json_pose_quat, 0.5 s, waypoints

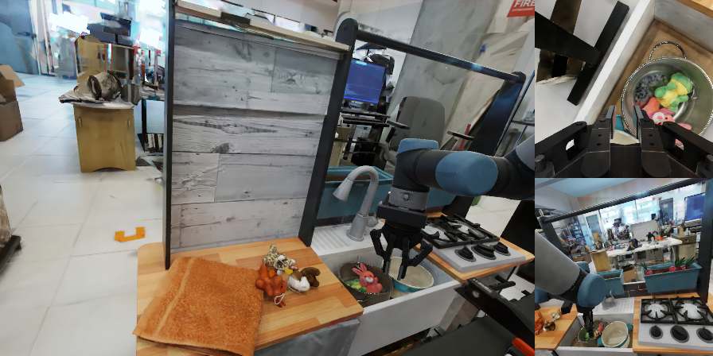R 592 -31 127, -23 4 -97, 83 53 -17, 21. Camera 268 480 504, 84 -39 -37, -36 -92 15
{"arm": {"position": [0.592, -0.031, 0.127], "rotation": [0.111, -0.483, -0.868, 0.037], "gripper": 0.021}}

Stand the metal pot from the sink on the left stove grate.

{"arm": {"position": [0.580, -0.031, 0.083], "rotation": [0.113, -0.484, -0.867, 0.037], "gripper": 0.019}}
